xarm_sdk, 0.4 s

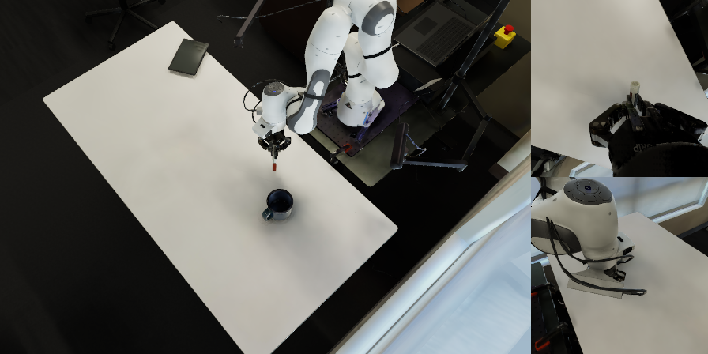R 409 -63 95, 10 14 -99, -70 71 3, 18. Camera 1013 548 1587, -30 -33 -89, -74 67 0
arm.set_servo_cartesian([409.1, -63.0, 94.9, 178.1, 9.6, -135.5])
arm.set_gripper_position(174)

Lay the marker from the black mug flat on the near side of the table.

arm.set_servo_cartesian([395.0, -91.4, 53.5, 179.2, 16.8, -131.7])
arm.set_gripper_position(3)
